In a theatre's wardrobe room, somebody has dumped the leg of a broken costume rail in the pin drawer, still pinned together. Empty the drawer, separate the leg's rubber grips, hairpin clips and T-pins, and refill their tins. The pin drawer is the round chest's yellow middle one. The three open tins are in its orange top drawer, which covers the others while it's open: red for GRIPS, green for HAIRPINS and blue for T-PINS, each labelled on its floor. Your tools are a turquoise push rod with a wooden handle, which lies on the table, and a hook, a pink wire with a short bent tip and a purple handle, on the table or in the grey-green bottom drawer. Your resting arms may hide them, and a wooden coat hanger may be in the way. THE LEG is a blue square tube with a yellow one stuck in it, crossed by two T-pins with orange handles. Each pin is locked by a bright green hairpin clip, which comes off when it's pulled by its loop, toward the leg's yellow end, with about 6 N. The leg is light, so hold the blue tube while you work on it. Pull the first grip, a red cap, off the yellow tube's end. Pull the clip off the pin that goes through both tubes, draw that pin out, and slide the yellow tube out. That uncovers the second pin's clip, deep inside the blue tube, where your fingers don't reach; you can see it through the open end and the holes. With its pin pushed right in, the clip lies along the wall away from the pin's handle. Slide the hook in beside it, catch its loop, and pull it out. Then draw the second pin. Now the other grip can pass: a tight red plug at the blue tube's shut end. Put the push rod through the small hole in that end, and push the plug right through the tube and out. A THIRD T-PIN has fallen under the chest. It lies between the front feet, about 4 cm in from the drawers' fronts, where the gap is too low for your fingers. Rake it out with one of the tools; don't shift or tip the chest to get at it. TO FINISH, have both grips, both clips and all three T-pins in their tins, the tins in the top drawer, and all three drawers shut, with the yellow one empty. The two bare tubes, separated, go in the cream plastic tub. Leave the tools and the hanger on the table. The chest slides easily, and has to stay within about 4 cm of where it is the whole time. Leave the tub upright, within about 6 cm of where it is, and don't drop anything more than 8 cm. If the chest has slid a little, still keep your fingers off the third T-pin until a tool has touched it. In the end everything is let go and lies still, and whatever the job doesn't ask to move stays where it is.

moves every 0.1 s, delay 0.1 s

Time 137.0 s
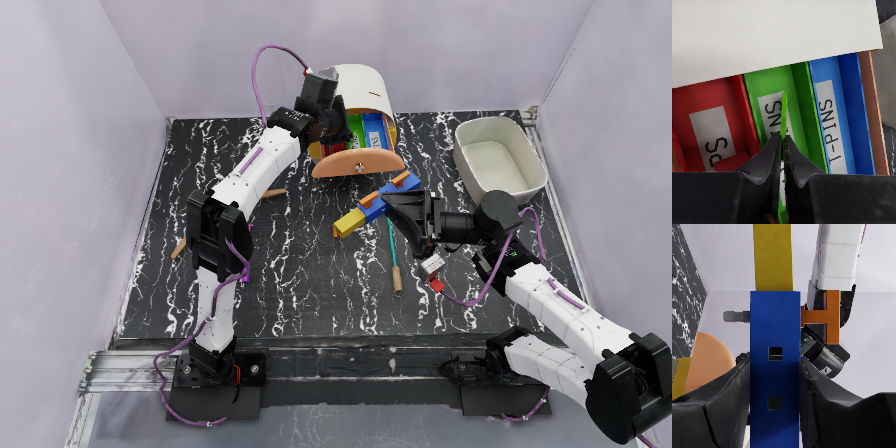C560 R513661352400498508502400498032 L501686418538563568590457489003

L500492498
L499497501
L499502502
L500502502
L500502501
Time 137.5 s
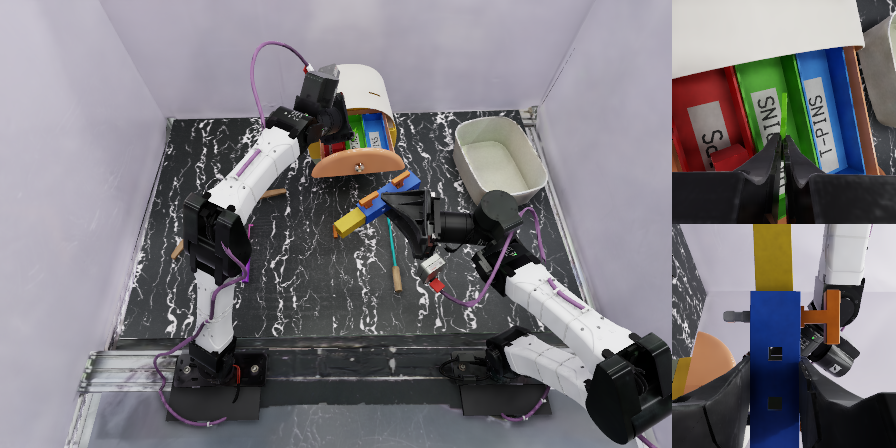C560 R513661352400498508502400498032 L501683417538561570590458487003

L500502501
L500502501
L500502501
L500502501
L500502501
L500502501
L500502501
L501503500
L501504500
L501504500
L500504500
L500504500
L501504501
L501504501
L501504500499500500514
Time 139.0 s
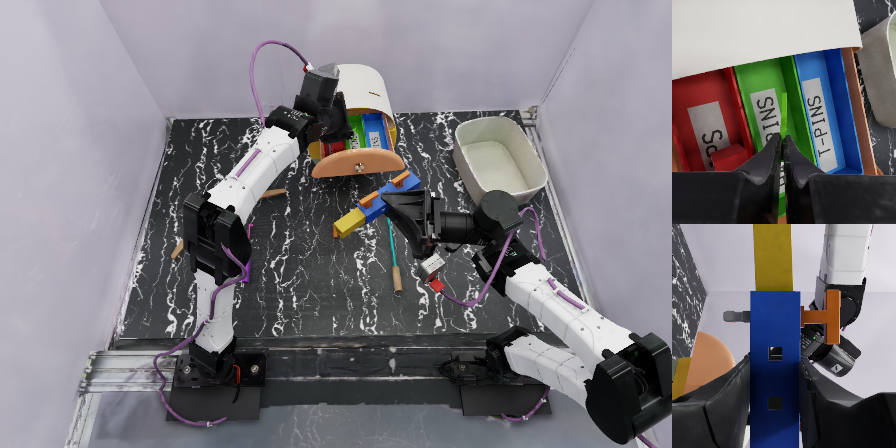C560 R513661352400498508502400498032 L501682417538561570590458487003

L501502500499500500512
L501501500500500499510
hold
hold
hold
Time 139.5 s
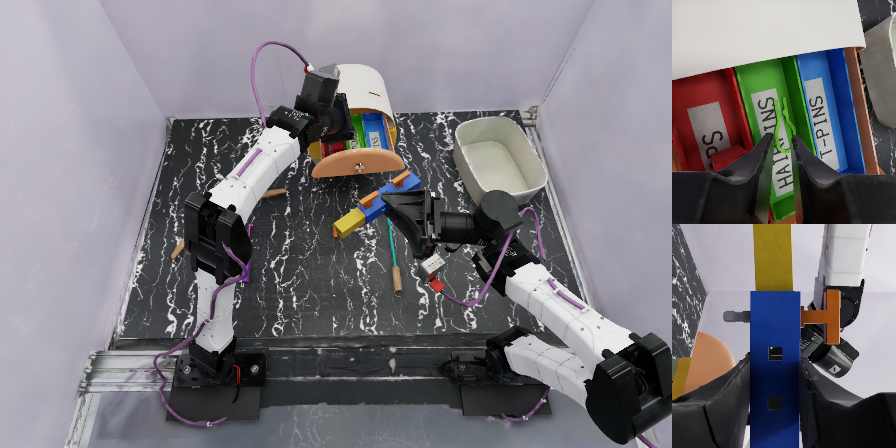C560 R513661352400498508502400498032 L501683417538561569590458488015

L500488500
L500477500
L499465499
L498461496
L493468487
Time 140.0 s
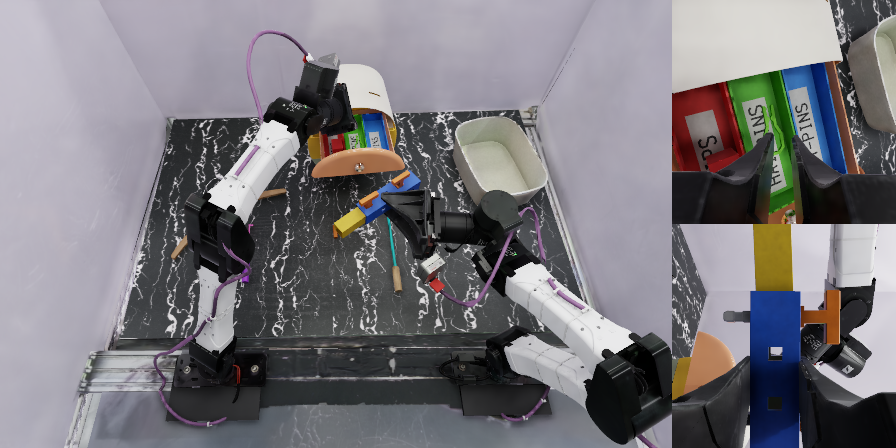C560 R513661352400498508502400498032 L502675419539558572589457486015

L489477480495500503500
L486483476494500504500
L485481475494500503500
L489489481495500502500
L492497486496500502500
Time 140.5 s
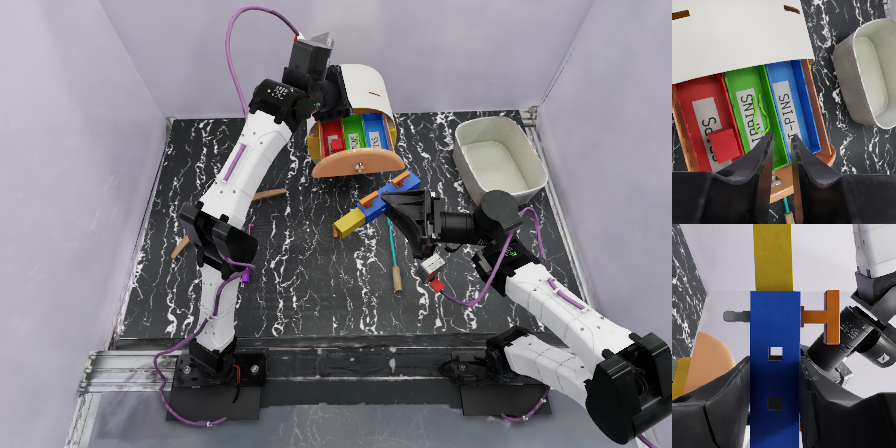C560 R513661352400498508502400498032 L499661414539558572589457486015

L494505478493503496500
L493502467491506489500
L493494456490509482500
L493469454495510475500
L494456456498510471500
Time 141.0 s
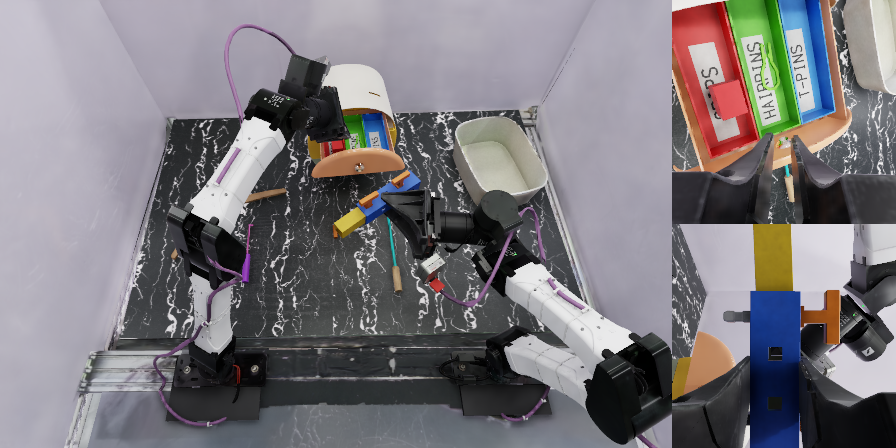C560 R513661352400498508502400498032 L497670403544567560587452490015

L497458455498511470500
L500467454495512471505
L502474454493512472505
L501476454493513472506
L500476453493513472500
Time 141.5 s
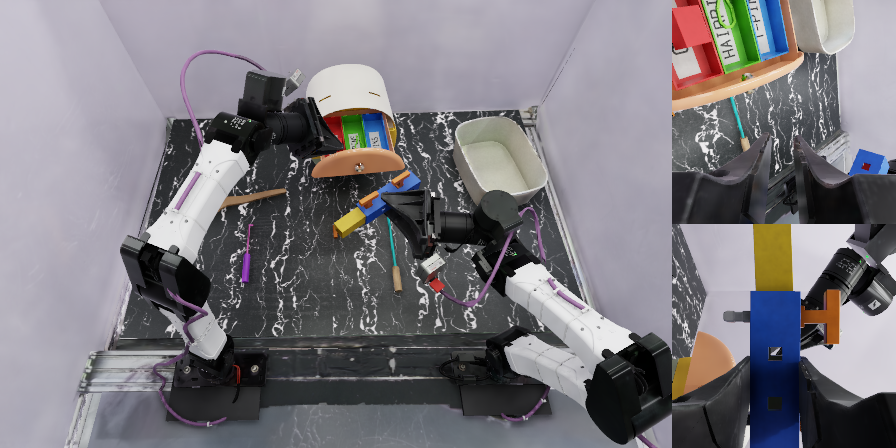C560 R513661352400498508502400498032 L494662388567555550568427488019

L499473451493513472500
L498471451494513472500
L498471450494514472500
L497473450493514472500
L496474450493514472500
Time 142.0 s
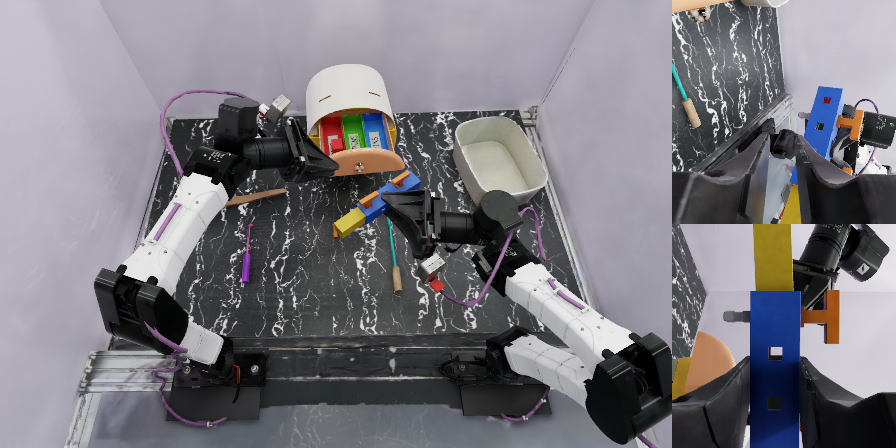C560 R513661352400498508502400498032 L492659372585537537543410493021

L495475450493514472500
L495475451494514473500
L495475455495513476500
L495475463497511480500
L501479472499509485500
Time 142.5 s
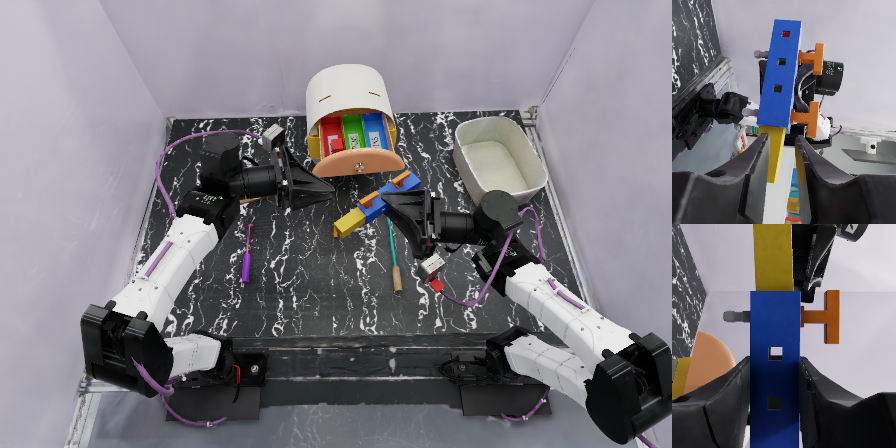C560 R513661352400498508502400498032 L491656356596514524514401501021

L506483480500506490500
L510489485501504494500
L510493487500503496500
L510496489500502497500
L508498492
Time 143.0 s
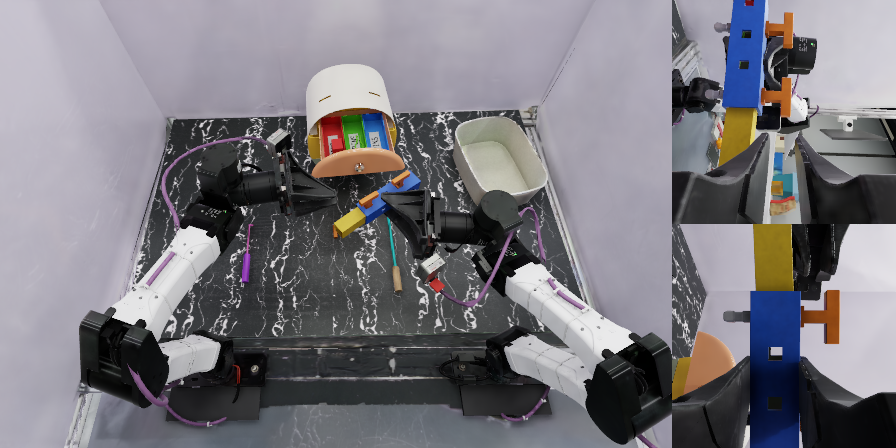C560 R513661352400498508502400498032 L494651351598504517503400502021

L508498493
L508499494500500498500
L505500495
L503501496
L501501498
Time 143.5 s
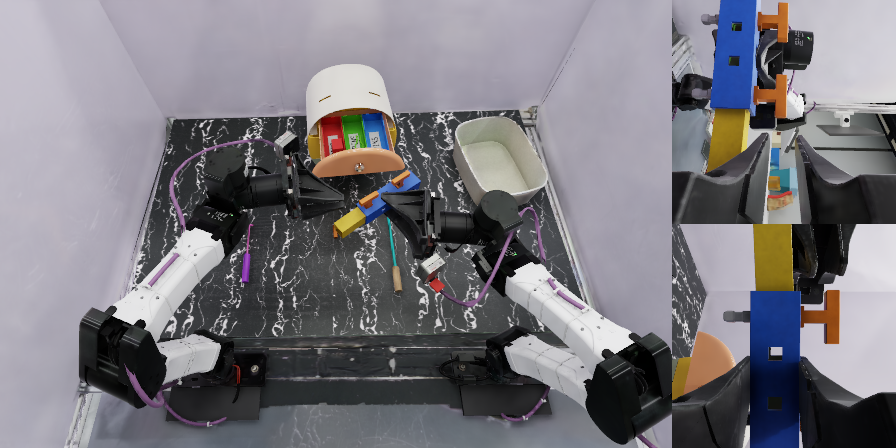C560 R513661352400498508502400498032 L497650349599502515501400502021

L500501498
L500501498
L500501498
L500501498
L500499498
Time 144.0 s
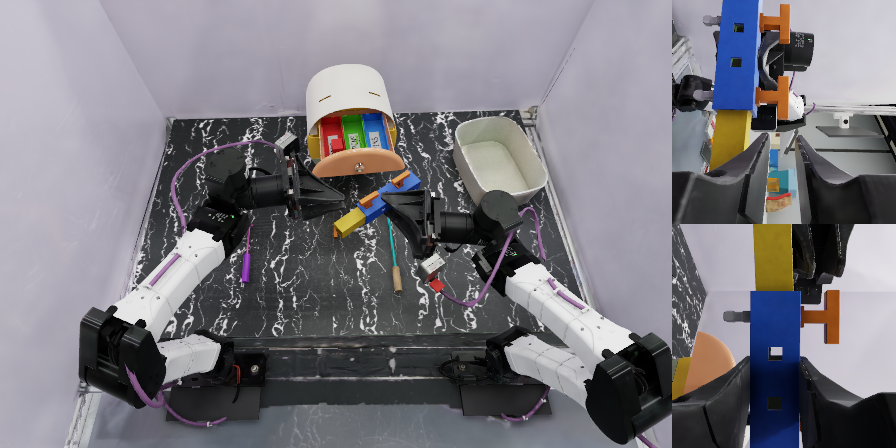C560 R513661352400498508502400498032 L497651349599502516501400503021

L499498498
hold
hold
hold
hold
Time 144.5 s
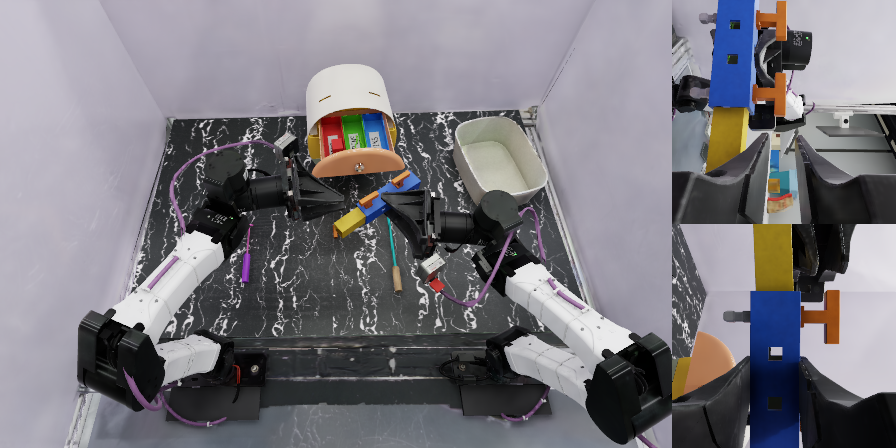C560 R513661352400498508502400498032 L497650348599501516501400502021

hold
L508502501502501500500
L514502500504502500500
L518502501505503499500
L515503504505502500500
L513501506504500500500
L511499504504499500500
L511497502505499500500
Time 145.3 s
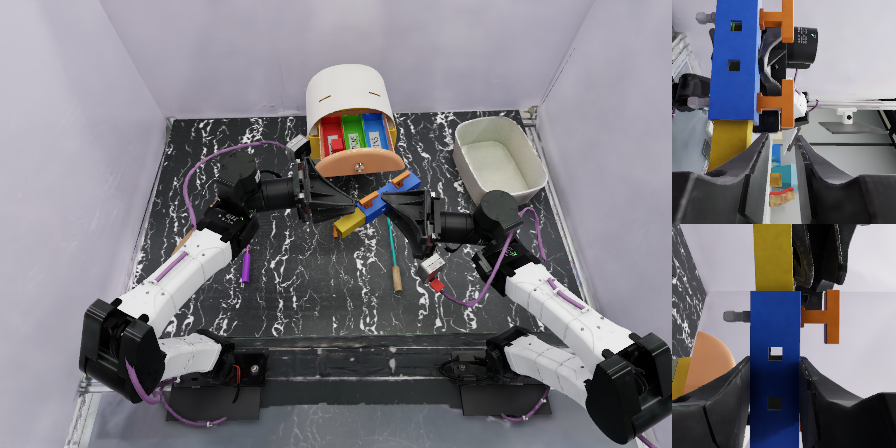C560 R513661352400498508502400498032 L502652347599501513501400501021

L511496503505499500500
L511497504504499500500
L511496505504499500500
L509496505504499500500
L507497504504500500500
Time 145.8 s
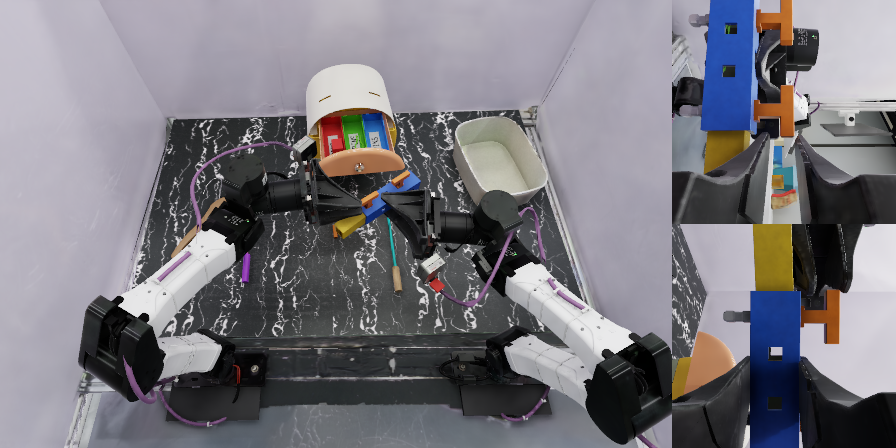C560 R513661352400498508502400498032 L505652347599500514500400500021

L505498504503500500500
L504498503503501500500
L504498503
L504498503
L503498503
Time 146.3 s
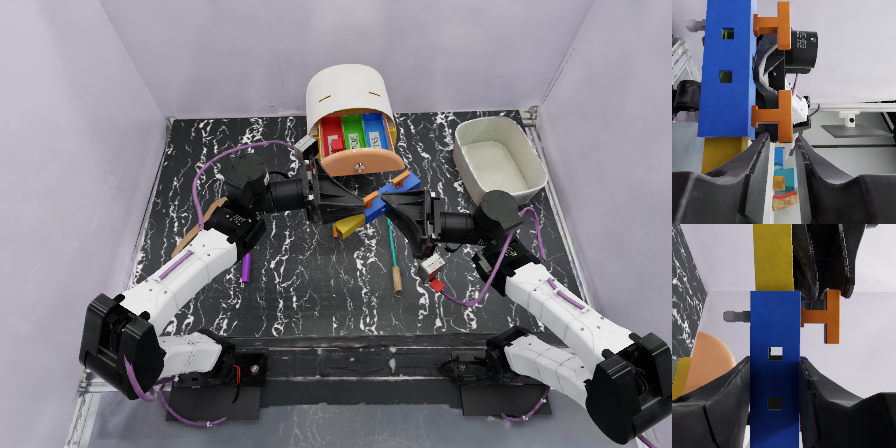C560 R513661352400498508502400498032 L505652347599500514500400499021

L502498501
hold
L500498499
L499498499
hold
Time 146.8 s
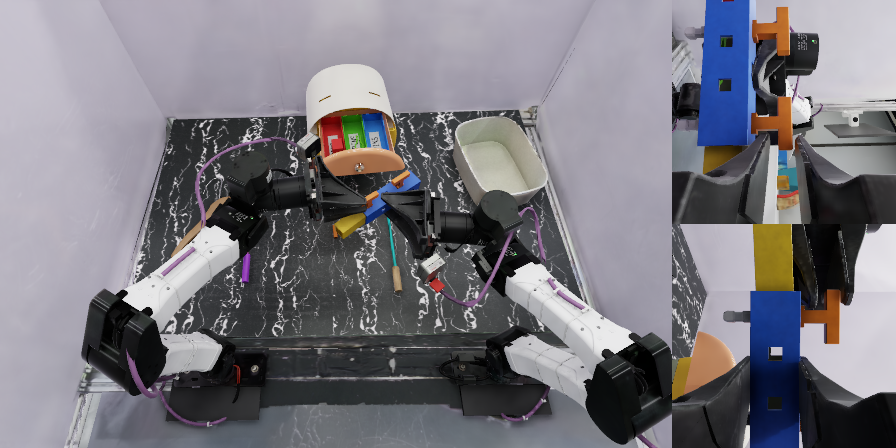C560 R513661352400498508502400498032 L506652348599500514500400497021

hold
hold
L499499500500499500479
L499499500500499500479
L499499500500499500488
L499501500499500500491
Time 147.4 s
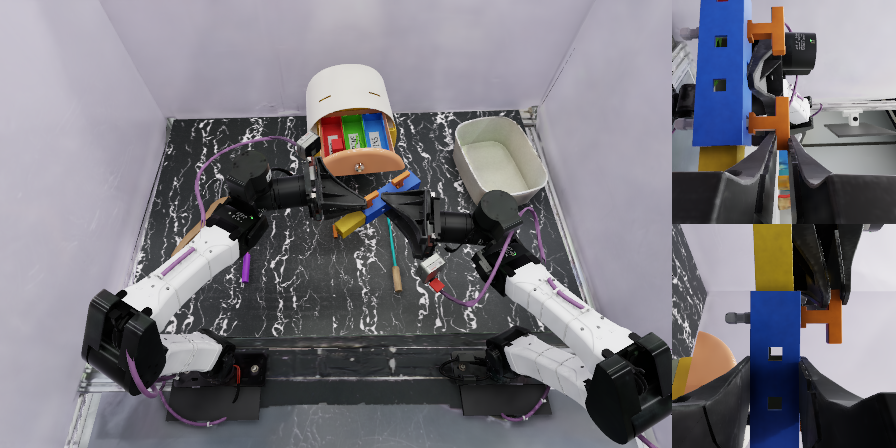C560 R513661352400498508502400498032 L506651348599500513500400496010

L499501499499500500491
L499501500499500500491
R500502499 L500496499
R500503500499500499490 L499492499
R500505500498500499490 L499487498500500500491
R500506500 L499483498
R500507500497500499490 L499480497502500498491
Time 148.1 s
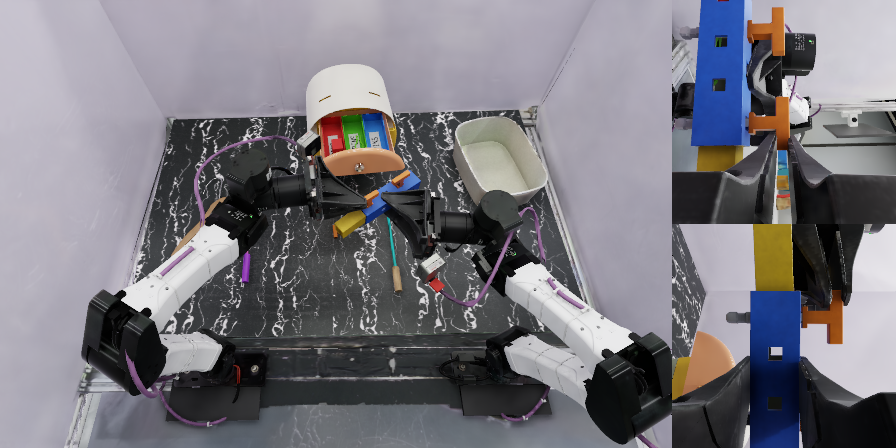C560 R513661352400497508502400498032 L506650348599500513501400497010

R500508500496500498490 L498480497
R500507500497500499490 L499477497
R500506500 L499474497
R500504500498500499490 L499474497500500500491
R500504499 L499482497
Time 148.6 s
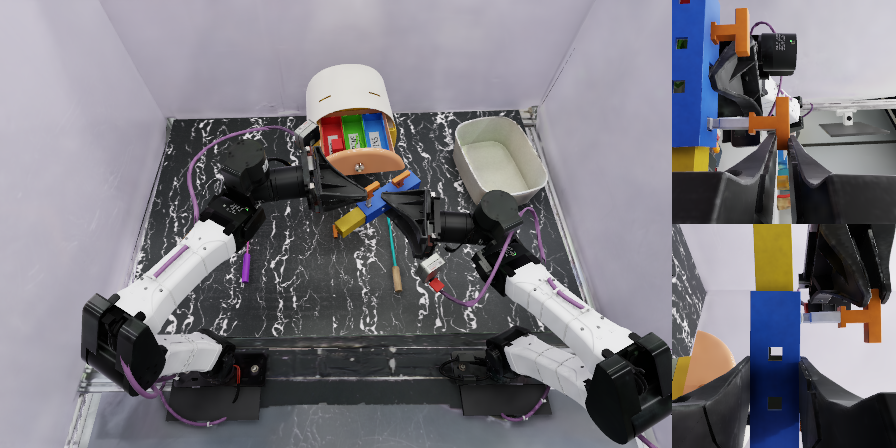C560 R513661352400498508502400498032 L506643348599499513499400495010

R500503499 L499487497
R500503499499499499490 L500490498
R500502499 L500489498
R500502499 L500487498
R500501498500499500490 L500487498499500500492
